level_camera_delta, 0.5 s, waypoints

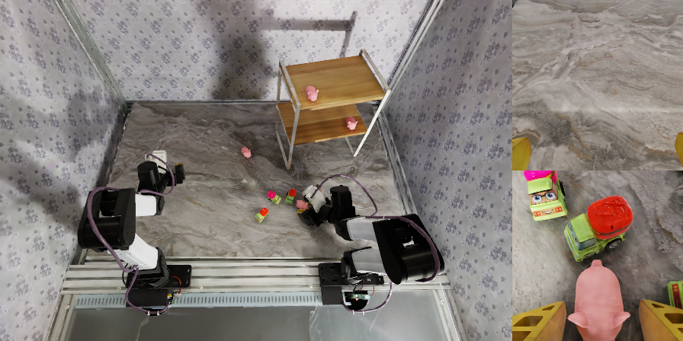R 179 945 404, -55 66 51, 68 0 74, 49. L -335 889 542, -6 48 87, 100 1 6, 93. Camera 959, 0 86 51, 100 0 0

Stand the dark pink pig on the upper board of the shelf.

R498496501502498501468 L500500500
